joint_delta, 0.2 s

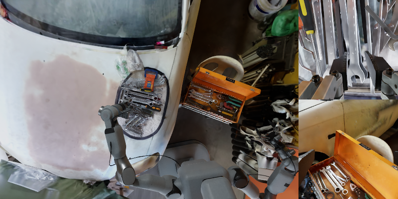R joints -124 55 121 119 66 -33 -56, 300 -457 132, 90 35 -26, 36 -93 -1, 100. L joints 108 42 -71 -55 -47 -35 81, 594 396 97, 25 -33 -91, -82 43 -38, 23. Camera 514 274 1492, 5 -1 -100, -16 -99 0

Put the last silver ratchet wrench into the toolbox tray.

L505501502495505501485499
